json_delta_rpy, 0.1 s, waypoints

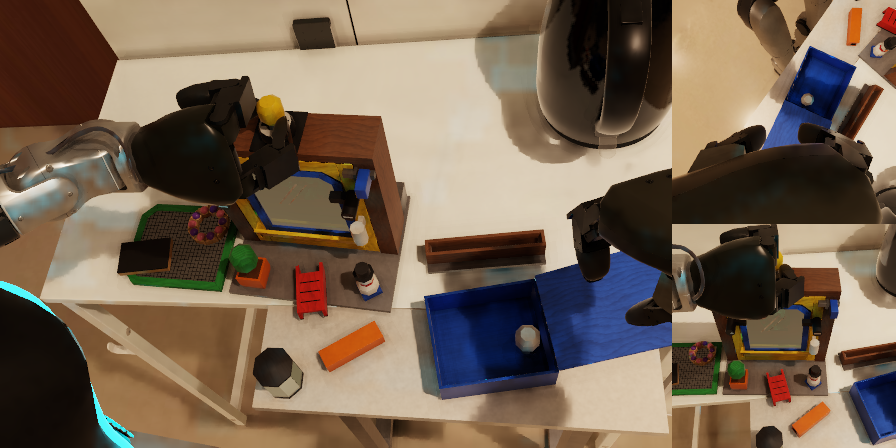R 253 -267 188, -25 25 -94, 74 67 -2, 32, tips -30 63 127, -27 102 122, -56 44 54. L 365 41 237, 90 -28 -34, -33 -94 -11, 22, tips 7 71 130, 3 99 133, 43 41 59. Camera 22 -196 708, 44 27 -86, 21 -96 -20

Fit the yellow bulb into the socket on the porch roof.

{"right": {"position": {"x": -0.4, "y": 0.1, "z": 0.0}, "rotation": {"roll": 0.1, "pitch": -0.1, "yaw": 0.0}, "thumb": {"thumb_x": 0.0, "thumb_y": 0.1, "thumb_z": 0.0}, "index": {"index_x": 0.4, "index_y": -1.3, "index_z": -0.3}, "middle": {"middle_x": 0.1, "middle_y": 0.0, "middle_z": -0.4}}, "left": {"position": {"x": 2.6, "y": 4.6, "z": -1.2}, "rotation": {"roll": 0.0, "pitch": 0.5, "yaw": -17.4}, "grip": 0.00, "thumb": {"thumb_x": 0.0, "thumb_y": 0.1, "thumb_z": -0.1}, "index": {"index_x": 0.1, "index_y": 0.2, "index_z": 0.1}}}
